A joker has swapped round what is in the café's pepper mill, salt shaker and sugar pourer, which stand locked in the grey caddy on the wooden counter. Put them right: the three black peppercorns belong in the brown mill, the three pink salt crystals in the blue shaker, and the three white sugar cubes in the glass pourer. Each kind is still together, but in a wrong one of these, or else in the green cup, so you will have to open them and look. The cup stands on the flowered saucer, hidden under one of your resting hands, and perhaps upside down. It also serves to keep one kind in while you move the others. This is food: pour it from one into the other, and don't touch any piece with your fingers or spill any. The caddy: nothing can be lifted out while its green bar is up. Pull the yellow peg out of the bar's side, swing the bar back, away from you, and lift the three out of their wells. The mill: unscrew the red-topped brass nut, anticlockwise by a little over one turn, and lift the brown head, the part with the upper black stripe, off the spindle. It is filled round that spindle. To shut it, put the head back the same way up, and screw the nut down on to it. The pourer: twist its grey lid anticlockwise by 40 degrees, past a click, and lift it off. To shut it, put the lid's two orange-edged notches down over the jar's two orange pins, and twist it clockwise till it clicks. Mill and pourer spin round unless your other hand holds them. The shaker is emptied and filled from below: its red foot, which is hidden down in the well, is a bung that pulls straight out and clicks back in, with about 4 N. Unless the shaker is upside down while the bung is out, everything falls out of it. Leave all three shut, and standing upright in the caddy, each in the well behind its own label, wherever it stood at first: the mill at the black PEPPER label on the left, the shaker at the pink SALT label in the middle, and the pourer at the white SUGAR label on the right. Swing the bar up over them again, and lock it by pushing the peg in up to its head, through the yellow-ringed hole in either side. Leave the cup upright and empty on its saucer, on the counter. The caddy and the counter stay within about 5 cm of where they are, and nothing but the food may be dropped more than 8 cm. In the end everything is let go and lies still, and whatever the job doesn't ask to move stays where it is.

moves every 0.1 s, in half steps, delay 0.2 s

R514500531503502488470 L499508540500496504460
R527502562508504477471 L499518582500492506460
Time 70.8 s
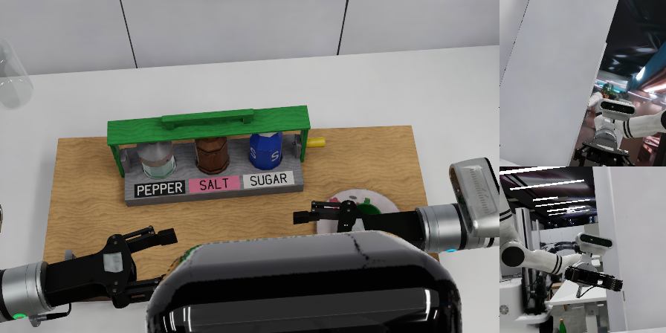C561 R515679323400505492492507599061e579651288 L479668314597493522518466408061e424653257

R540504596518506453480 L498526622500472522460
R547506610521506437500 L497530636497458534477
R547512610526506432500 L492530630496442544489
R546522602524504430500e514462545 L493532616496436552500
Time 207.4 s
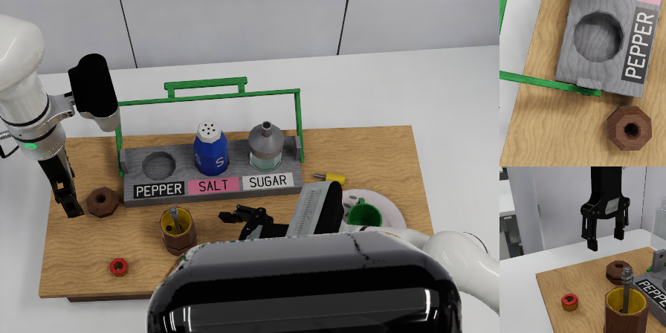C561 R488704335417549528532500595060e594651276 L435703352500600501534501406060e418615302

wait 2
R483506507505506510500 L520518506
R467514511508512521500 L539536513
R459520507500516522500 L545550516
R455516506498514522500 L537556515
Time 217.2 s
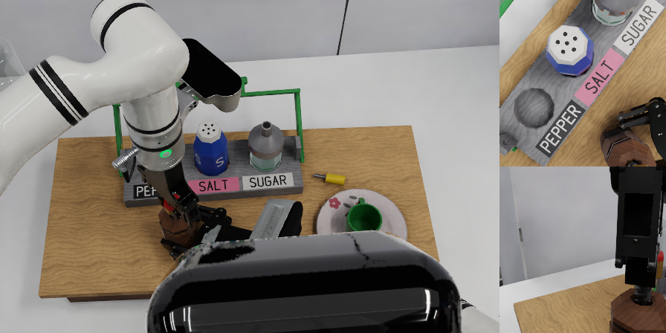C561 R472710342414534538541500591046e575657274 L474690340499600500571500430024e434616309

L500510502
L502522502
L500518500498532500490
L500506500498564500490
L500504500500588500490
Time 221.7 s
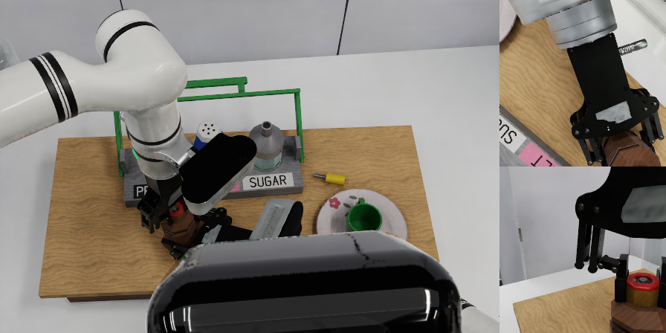C561 R472710342414534538541500591046e575657274 L474695341500600500434500425024e432605311

R498500500500500500515 L502502500500500498517
R500500500500500500514 L502500500500500500515
hold
R525492494e538494503 L496484496500498500500
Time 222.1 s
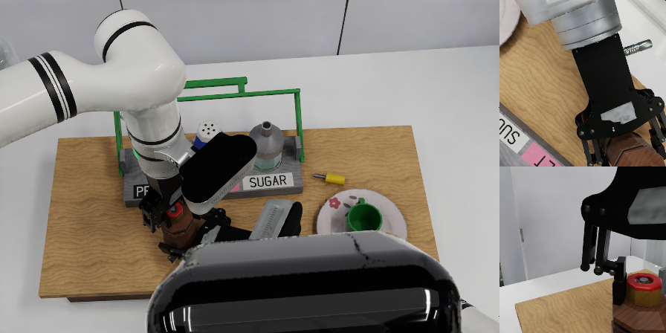C561 R472710341414534538540500591057e575657274 L475695341501600501434501425036e431605311

R545484484e565488493 L494466496500494498500
R567490493498500496500 L496474502507462493500
R570496500498500494500 L498490504511432487500
R577498516499484484500 L496500504512412479500
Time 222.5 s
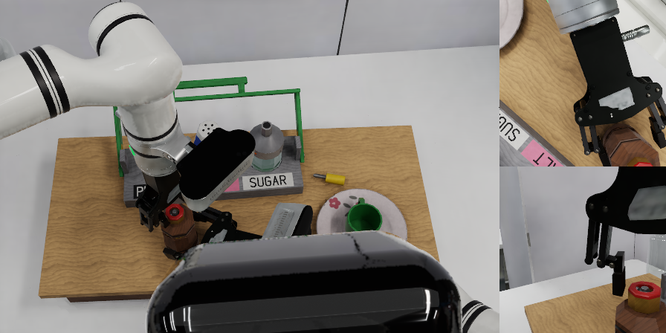C561 R476707338413533537539501592060e582655275 L474691340502600501439502421040e429604310

R586504529496468476500 L494500504512400473500
R606502555501456462470 L494502504511398469500
R614504557502450452470 L494502504507398464500
R623498566505458442479 L494500506503404462500
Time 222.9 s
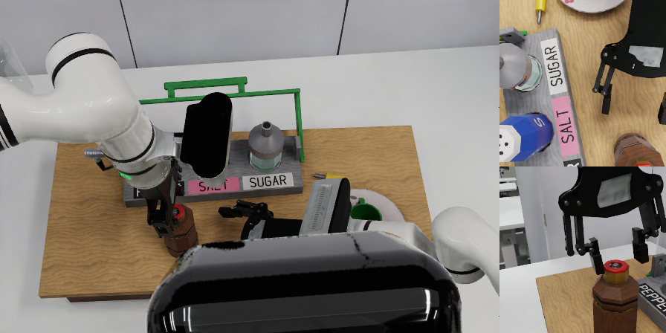C561 R490707339413544521523501597055e594645287 L475691340513598514503514401040e418607304

R627494570505468438495e484388595 L494502504499410462500
R629494571505488436500e491398565 L494506502498436470500e470548449
R627496570505508438500 L492510501500462480500e481542460
R623494564502522446500 L500518504499480490500
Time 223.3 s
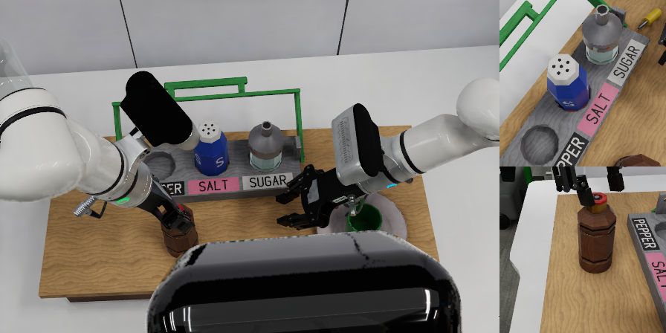C561 R515708349435576499497499600030e595623309 L474691341524593528567505426040e408614294

R619490570498534452500 L505526508500494498500
R594490554497530466500 L507518507500500500461
R567490543500522480500 L502506502500500500461
R536496523499512492500 L494504500500498502473
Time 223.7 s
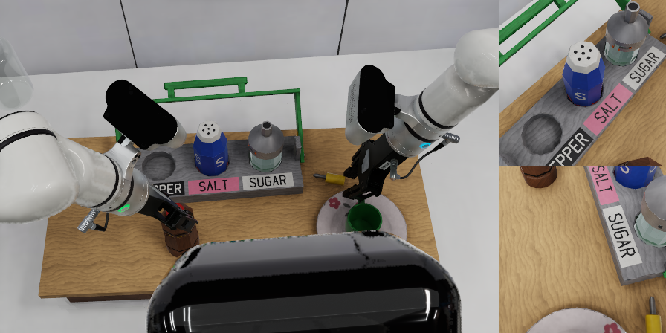C561 R539708360467594504515501599030e594608316 L475694342527591531576500435034e407620290

R513496513 L492504499500498502477
R498498506 L492504499500500502477
R494498506 L492504499498500502477
R496498506 L492484499
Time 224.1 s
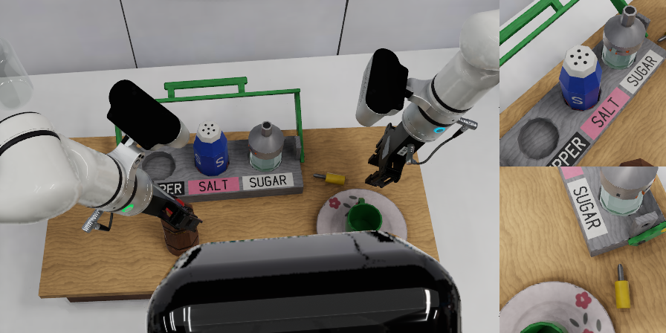C561 R547708364474596505522501598030e592606317 L476694342527591531576500435024e407620290

R498496506 L492464499
R498498506 L498470504
R498498506 L500488504
R498498506
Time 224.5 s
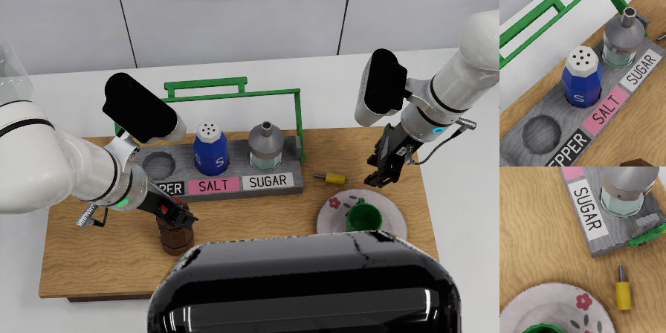C561 R546708364474596505522501598030e592606318 L474691342526592530576500435024e407618291

R498498504
R498498504
R498498504
R500498504
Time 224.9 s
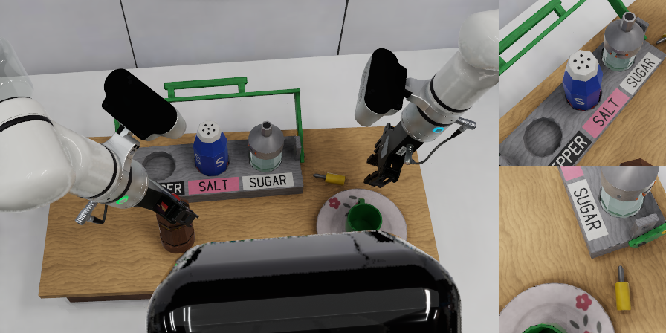C561 R546708364474596505521501598030e592606318 L474690342526592530576500435024e407617291

R500498504
R500498504
R500498504
R500498504
R500498504
R500498504
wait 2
R475512506 L490474529500478500490
R451524510 L479446561498456502490
R435538505 L471440590500434504490
R440544503 L468450596500418502490
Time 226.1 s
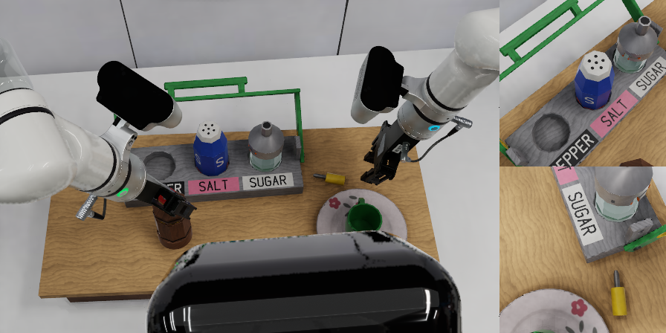C561 R544709366474596506523500597030e589607318 L473687346523592532583499444024e409616294

R462544501 L470484596502428502490
R478540498 L474510594506442500490
R492524497500500500470 L484536555504468500490
R492508495500500500470 L498544524502490500490
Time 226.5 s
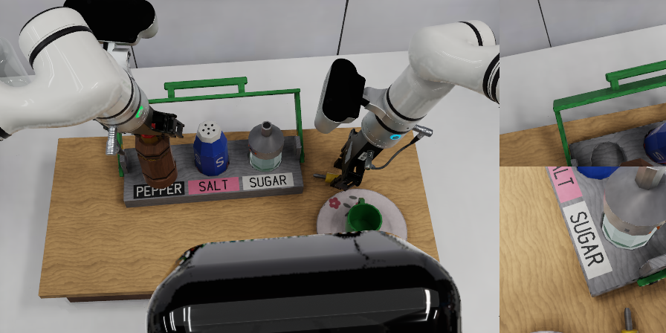C561 R535717367474596506522500598030e580613320 L465680365502592540600500495024e419612304

R498502498500500500482 L502532504
R502502498500500498487 L498512500
R502500498500500498487
R502500500500498498487
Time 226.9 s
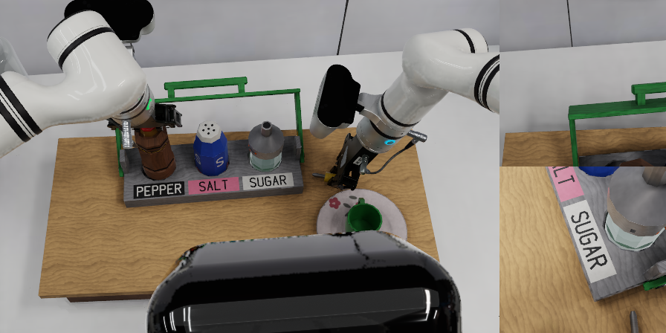C561 R533718367473596506523500597014e578615320 L464686371498591541600500505024e424615305

R518476497
R531450492
R530462498
R520486504
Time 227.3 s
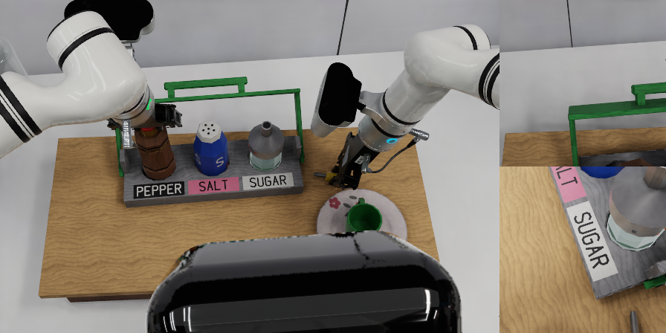C561 R534715366474596506522500598014e580613320 L464686371498591541600500505024e424615305

R504500498
hold
hold
hold
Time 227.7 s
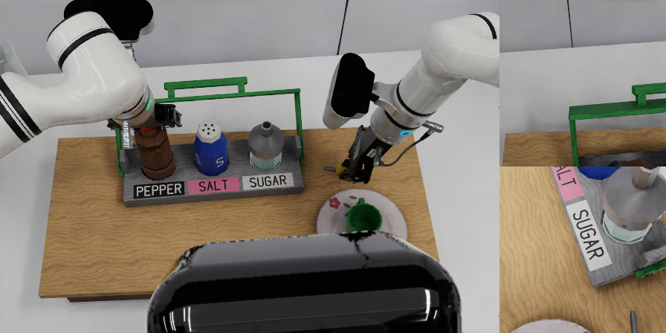C561 R537712366474596506522500597014e584609320 L464686371498591541600500505024e424615305

hold
L497504512
L494506522
L497512514
L504516504
L502522498
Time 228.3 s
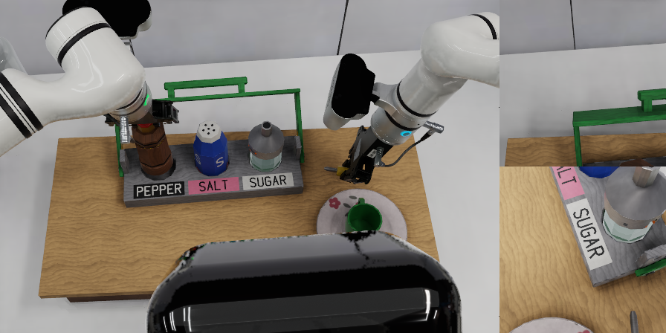C561 R537712366474596506522500598014e584609320 L463687373498591541600500505024e425615305

L496528496
L495536490
L493544483494500502490
L494544479492500501490
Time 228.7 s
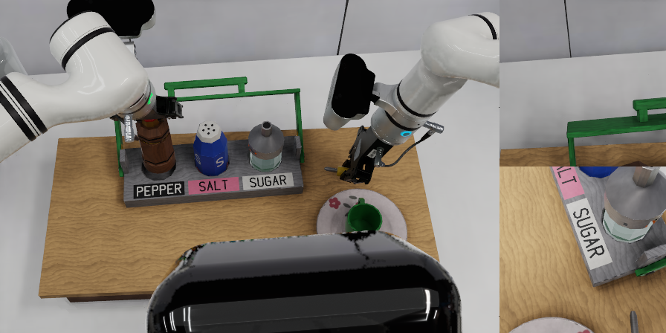C561 R537712366474596506522500598014e584609320 L464687376499590544600499504024e425616305

L493544481492500501490
L493544481492498501490
L494544479492498501490
L494544479492498501490
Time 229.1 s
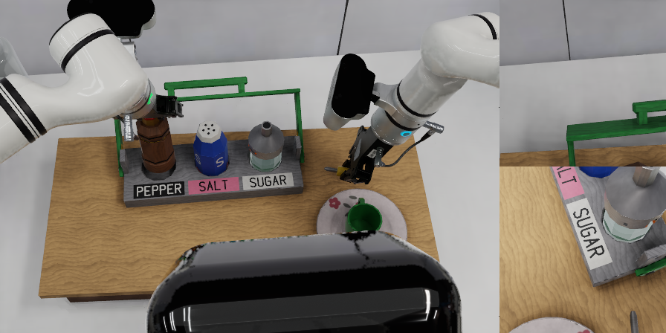C561 R537712366474596506522500598014e584609320 L464687376499589545600499504024e425616305

L494544479492498501490
L494544479492498501490
L494544479490500501490
L494544477490500501490
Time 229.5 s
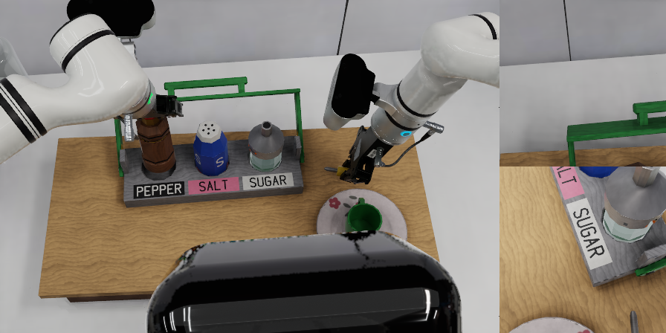C561 R537712366474596506522500598014e584609320 L464687376499589545600499504024e425616305

L494544477490498501490
L494544477490498501490
L494544477490498501490
L494544475492498501490
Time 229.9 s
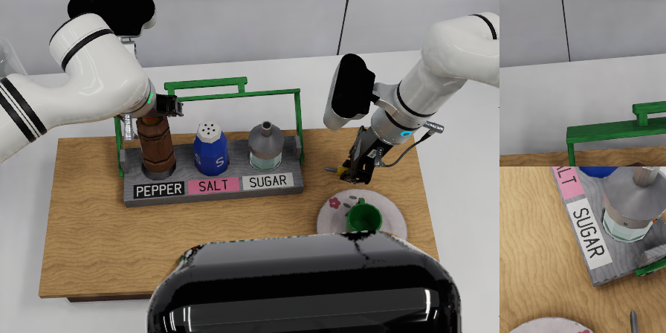C561 R537712366474596506522500598014e584609320 L464687377499589545600499503024e425616305

L500500500500500500490
hold
L498494496
L498494496
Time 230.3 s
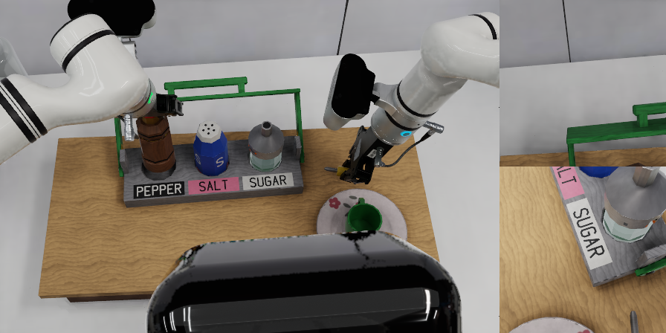C561 R537712366474596506522500598014e584609320 L464687377499589545600499504024e425616305

L500496498
hold
hold
hold
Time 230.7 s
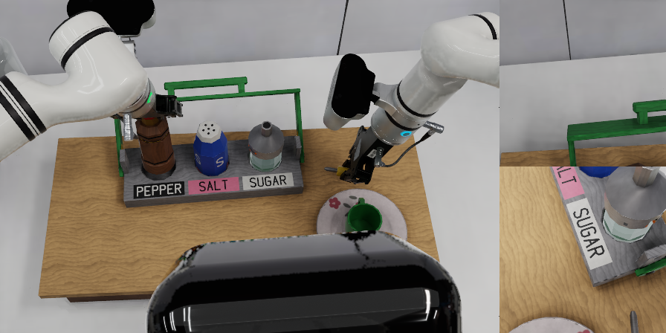C561 R537712366474596506522500598014e584609320 L464687376499590544600499504024e425615306

L497492488496498502490
L494484475490498501490
L495486484492498499490
L496494496
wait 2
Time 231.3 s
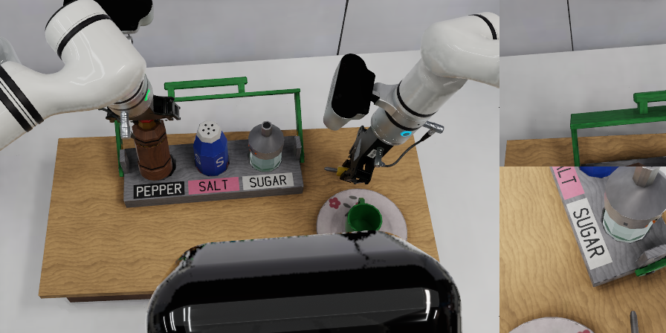C561 R537712366474596506522500598014e584609320 L463685373498592540600500505024e425614306

hold
L498500498506500500490
L500500496512500501490
L498502496514500503490
L498502498514500503490
L500502498514500501490
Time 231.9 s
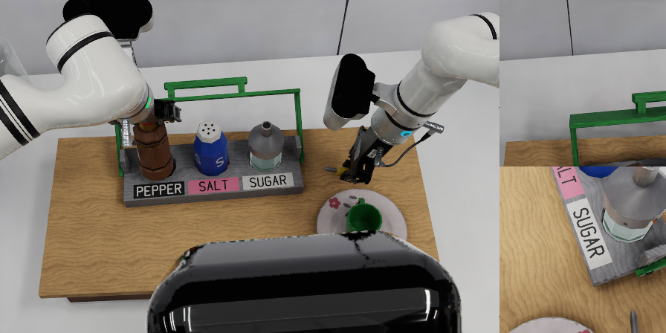C561 R537712366474596506522500598014e584609320 L464685372498589545600500505024e423615305

L502502496514500501490
L502502494514502501490
L502502494514502501490
L500502496508500501490
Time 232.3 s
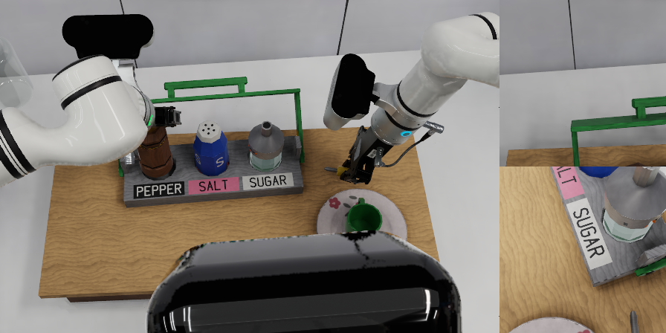C561 R537712366474596506522500598014e584609320 L464685372497584554600500505024e421618302

hold
hold
hold
hold
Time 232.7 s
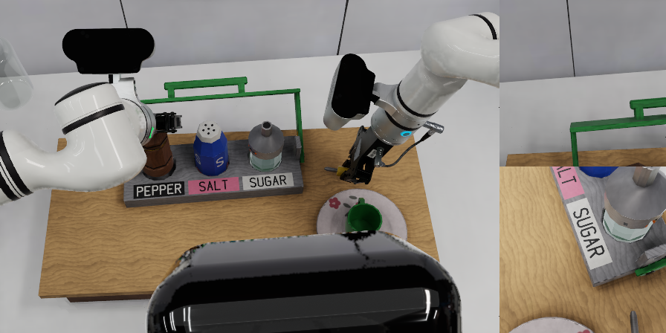C561 R537712366474596506522500598014e584609320 L464685371497582558600501505024e420620300

L500506502
L500510504
L500516502
L500520502
L500522500
L500522500
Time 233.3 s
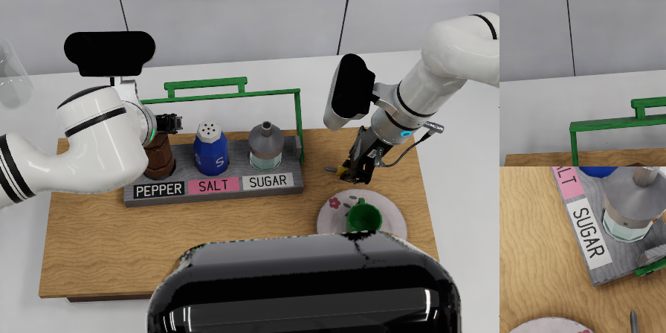C561 R537712366474596506522500598014e584609320 L464687371497582558600501505024e420621300

L500522500
L500522500
L500514500
L500506500
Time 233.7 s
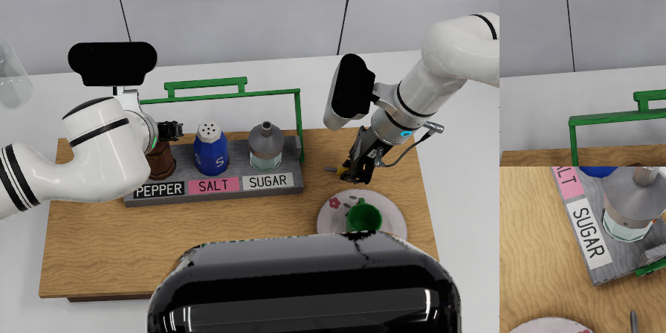C561 R537712366474596506522500598014e584609320 L464691371497582558600501505024e420623299

hold
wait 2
L500502498500500500517
L500502498500500500517
L500502498500500500515
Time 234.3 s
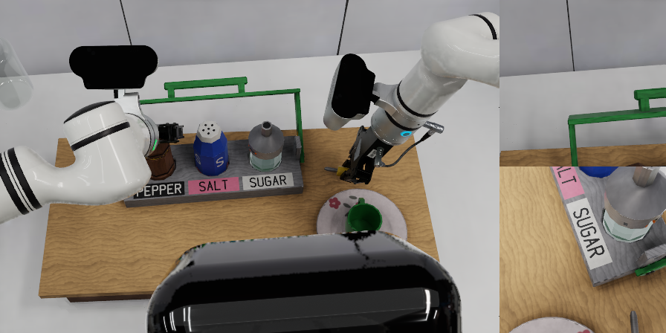C561 R537712366474596506522500598014e584609320 L464692372497581558600501505024e420624299

hold
L501478490
L501454482
L494450494500494494500
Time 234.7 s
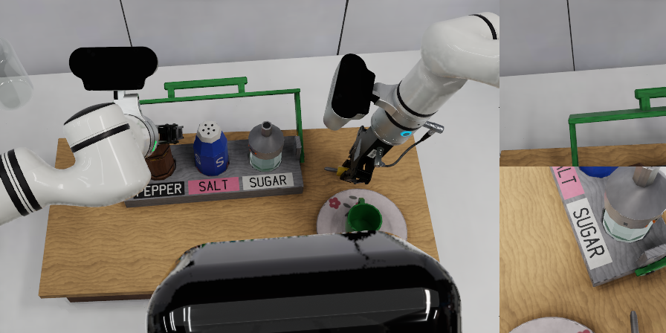C561 R537712366474596506522500598014e584609320 L464692371497581558600501505040e420624299

L490460505501490490500
L482470521501468468500
L481474531500448446500
L475490534495436433480
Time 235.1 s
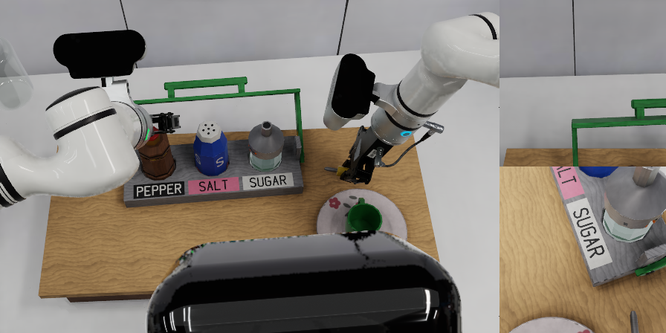C561 R537712366474596506522500598014e584609320 L464683371499581558599492512040e418622298

L481502531492434429480
L486518527490434427486
L490526523488434427500e499538468
L488538521482434428500e506534474
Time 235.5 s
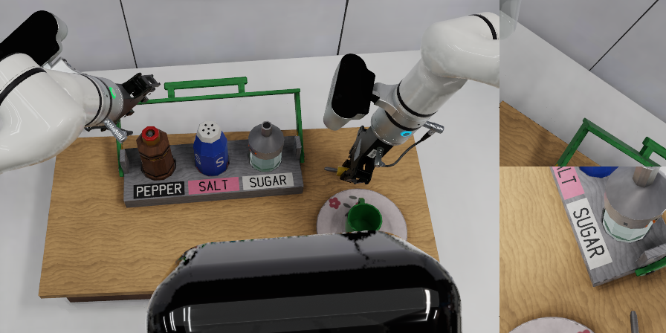C561 R537712366474596506522500598014e584609320 L459682378511581558570452553021e415627293

L490538525482438430500
L494536524484452445500
L494532520487464459500
L501514512494482477500
